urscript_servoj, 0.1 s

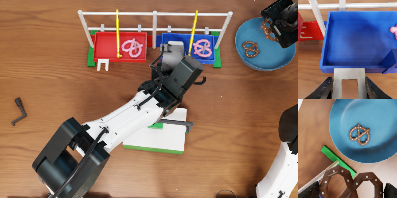R joints -6 122 127 -75 -4 49, 480 -301 213, 35 2 -94, -78 -55 -30, 66. L joints -45 107 71 -13 -29 -31, 405 -26 134, 77 -5 -64, -5 -100 2, 32. Camera 28 32 901, 33 1 -94, 1 -100 -1
servoj([-0.1004, 2.1268, 2.2174, -1.3067, -0.0687, 0.8576]) # right
rq_move(68) # right
servoj([-0.7781, 1.8642, 1.2461, -0.2275, -0.5104, -0.5442]) # left
rq_move(164) # left

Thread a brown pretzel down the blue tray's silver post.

rq_move(77) # right
servoj([-0.8167, 1.9194, 1.2531, -0.1558, -0.5984, -0.5690]) # left
rq_move(255) # left
